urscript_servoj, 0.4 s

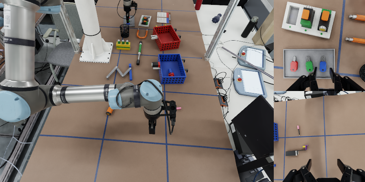R joints 90 -94 101 -86 137 9, 484 -780 256, 10 5 -99, -3 -100 -5, 87. L joints -21 -73 -116 -125 -103 -80, 234 460 44, 0 0 -100, 7 -100 0, 47. Camera 416 -1124 1014, -3 58 -82, 100 6 1
servoj([1.5730, -1.6489, 1.7573, -1.5057, 2.3846, 0.1555]) # right
rq_move(2) # right
servoj([-0.3605, -1.2723, -2.0283, -2.1869, -1.8032, -1.3968]) # left
rq_move(119) # left

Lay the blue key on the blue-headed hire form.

rq_move(0) # right
servoj([-0.3427, -1.3055, -1.9587, -2.2262, -1.7907, -1.3953]) # left
rq_move(121) # left
